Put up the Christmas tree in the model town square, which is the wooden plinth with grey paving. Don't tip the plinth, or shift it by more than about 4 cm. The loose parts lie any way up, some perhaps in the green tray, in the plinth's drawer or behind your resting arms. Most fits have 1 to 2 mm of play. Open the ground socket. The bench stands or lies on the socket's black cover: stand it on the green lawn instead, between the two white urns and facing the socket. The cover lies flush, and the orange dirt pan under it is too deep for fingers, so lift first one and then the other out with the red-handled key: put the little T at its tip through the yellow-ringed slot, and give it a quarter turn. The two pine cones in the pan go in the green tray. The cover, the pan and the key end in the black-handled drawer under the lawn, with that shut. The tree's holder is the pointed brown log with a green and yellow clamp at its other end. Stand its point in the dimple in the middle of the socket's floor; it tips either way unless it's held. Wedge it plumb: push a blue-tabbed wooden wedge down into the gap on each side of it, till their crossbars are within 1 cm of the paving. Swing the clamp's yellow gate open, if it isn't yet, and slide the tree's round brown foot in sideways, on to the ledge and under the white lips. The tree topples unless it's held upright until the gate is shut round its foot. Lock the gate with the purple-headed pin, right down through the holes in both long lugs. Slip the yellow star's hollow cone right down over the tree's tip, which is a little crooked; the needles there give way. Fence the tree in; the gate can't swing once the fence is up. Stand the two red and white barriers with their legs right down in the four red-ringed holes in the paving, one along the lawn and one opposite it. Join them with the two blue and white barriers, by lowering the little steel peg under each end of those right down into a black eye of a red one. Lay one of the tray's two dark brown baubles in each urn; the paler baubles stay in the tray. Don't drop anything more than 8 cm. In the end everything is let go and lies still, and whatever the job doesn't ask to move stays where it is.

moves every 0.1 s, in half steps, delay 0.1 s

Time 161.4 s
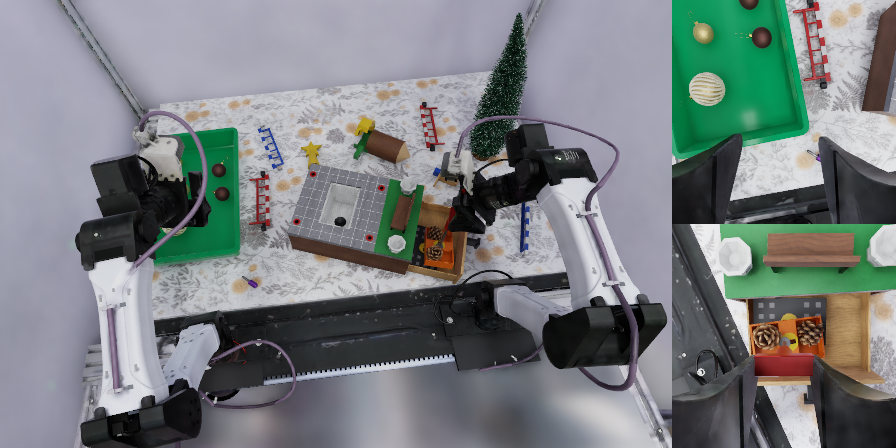C563 R555672342432572515528507596042 L424658343506566575600499493063

hold
hold
hold
hold
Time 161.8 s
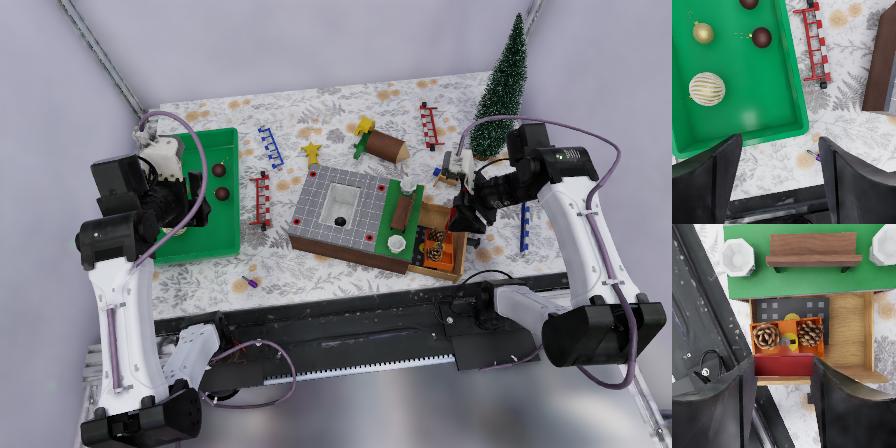C563 R555672341432572514529508595042 L424658343506566575600499493063

hold
R494502503500496500490
R489502507498494500490
R485502510496492500490
R482500514496490500490
R484504516502492500490
R488510519508494501490
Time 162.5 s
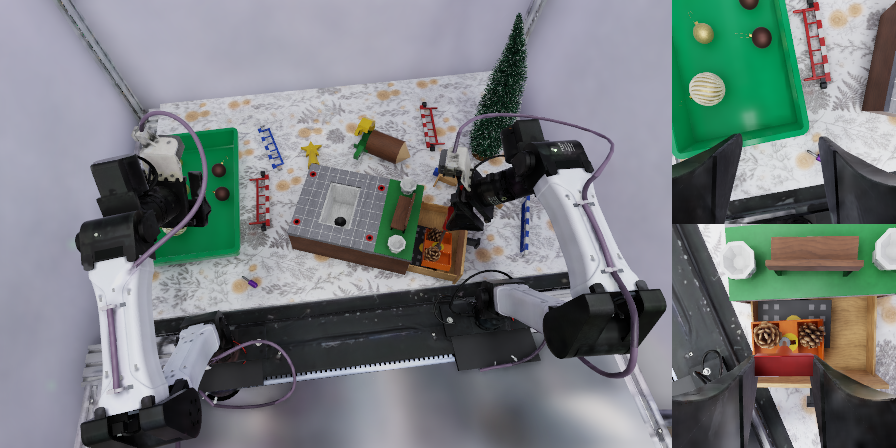C563 R553672343432573510526511596042 L424658343506566575600499493063

R492516517508498501490
R492522513508498501490
R494530503
R494534497500498500490
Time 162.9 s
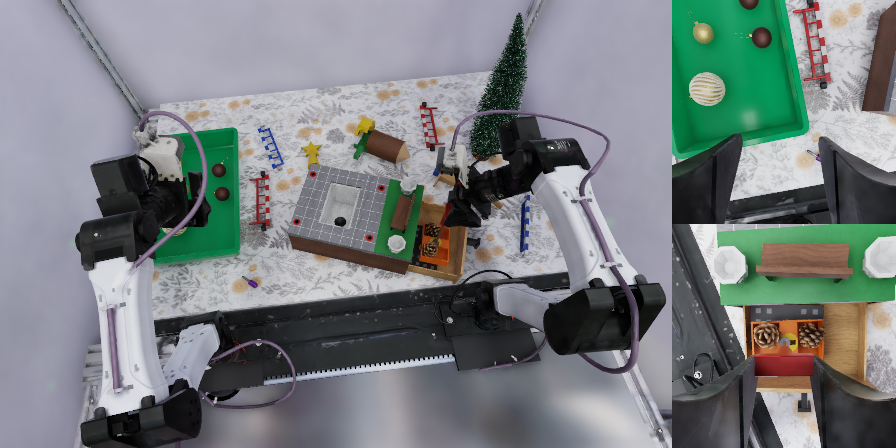C563 R553674345432572512525509596042 L424658343506566575600499493063

R495526491498498500490
R495518487496498500490
R495514489
R495512489
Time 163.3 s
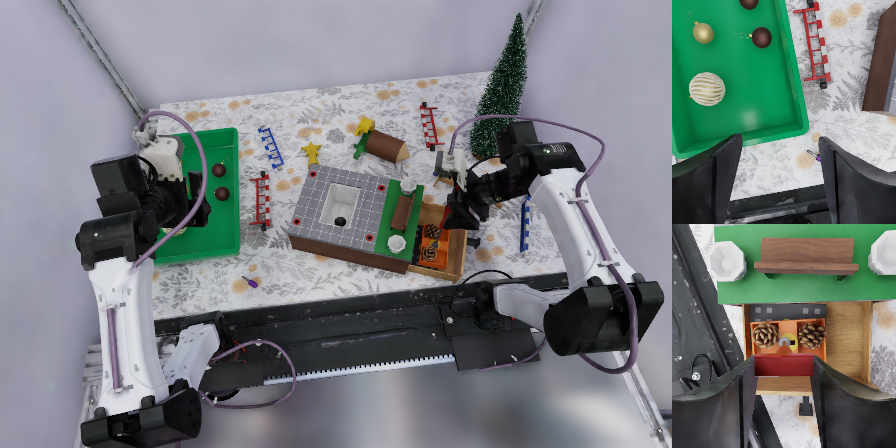C563 R553675344432572511525509596042 L424658343506566575600499493063

R495514489
R495514489
R495514489
R495512489
R497510492
R498504496
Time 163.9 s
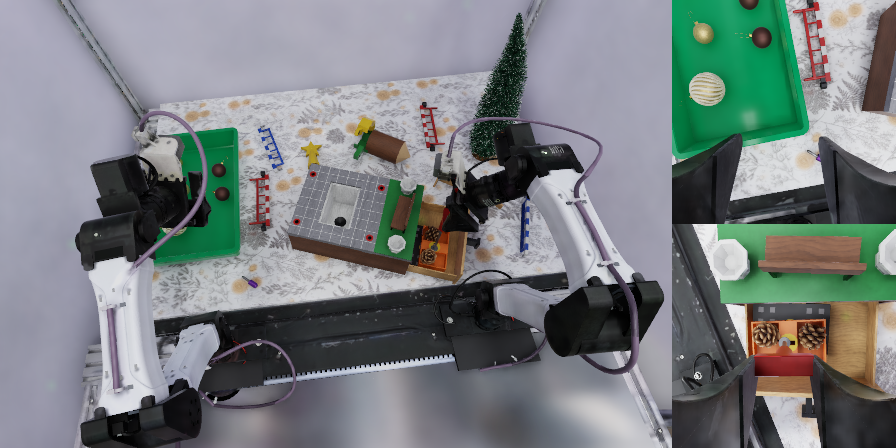C563 R552676343432572510524510597042 L424658343506566575600499493063

R500504498
R500504500
R500504500
R500504500
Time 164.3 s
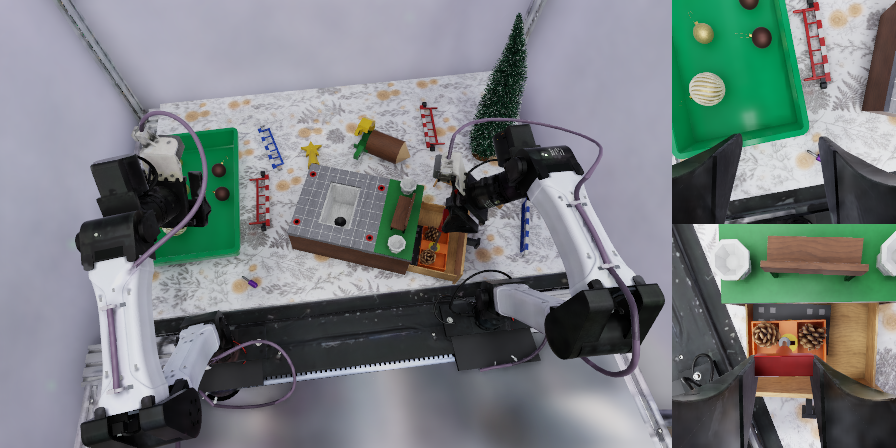C563 R552676343431572510524510597042 L424658343506566575600499493063

R500504500
hold
R500504500
R500504500
R500504500
hold
R502502502512512499490
R502500504524524499490
R504498504525538497490
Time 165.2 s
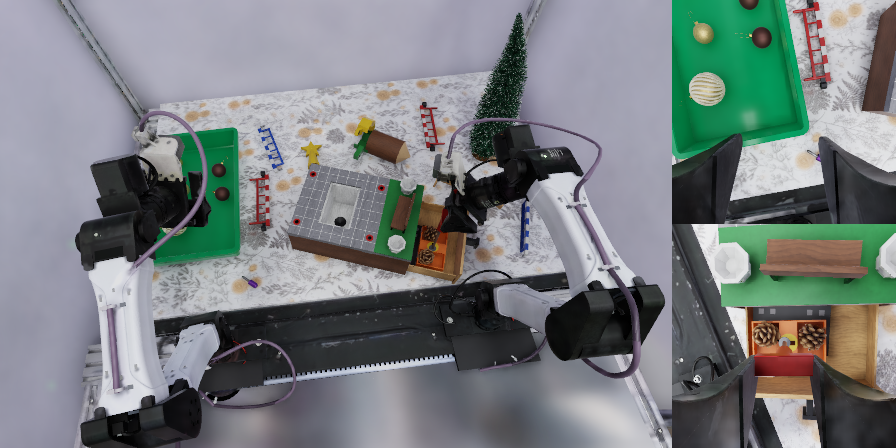C563 R551677343430570514527507596042 L424658343506566575600499493063

R511498511519550494490
R515498524507558495490
R518496532502562496490
R517496528502556496490
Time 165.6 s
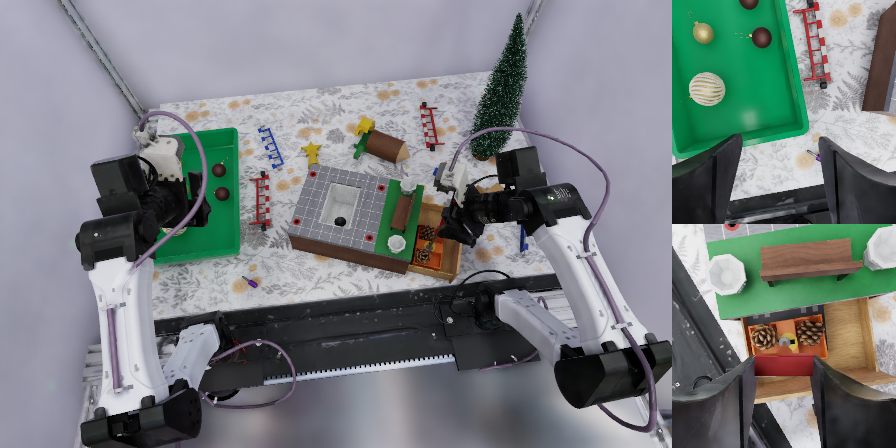C563 R551676341435569532545501590042 L424658343506566575600499493063

R514496522504550496490
R511500507502514496490
R511504495500482496490
R512504497499460494490
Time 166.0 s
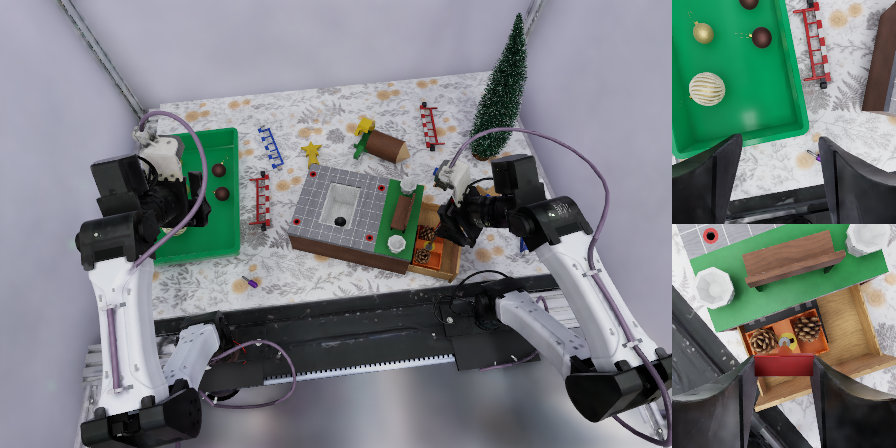C563 R551676341438568538553501585042 L424658343506566575600499493063

R513504493499444492490
R513502495499442492490
R513502493501444494490
R514500502496460496490
